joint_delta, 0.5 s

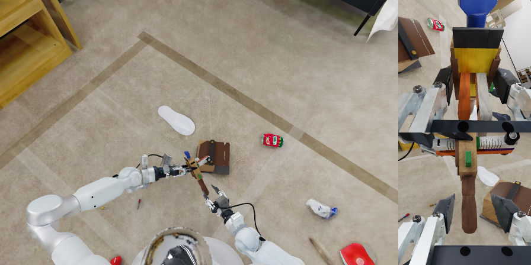R joints -81 36 -5 119 33 4 14, 373 -95 296, 80 50 -33, 52 -85 -4, 47. L joints -2 -42 72 -88 -111 5 30, 468 -30 323, 24 -94 -26, -49 -34 80, 44. Camera 80 -30 1531, 43 -2 -90, -1 -100 2

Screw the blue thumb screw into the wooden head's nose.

R505513489487481510499501 L500500500500500500500456
